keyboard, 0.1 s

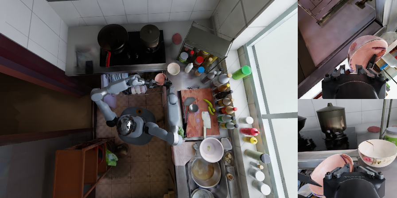R 162 1295 475, -14 43 89, 99 10 11, 11. L 87 1300 396, 85 52 3, 31 -55 78, 29. Camera 1366, -1 98 18, 100 1 0

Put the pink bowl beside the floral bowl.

R> d5 r3 s2 j1 x11 L> a16 r6 s2 z2
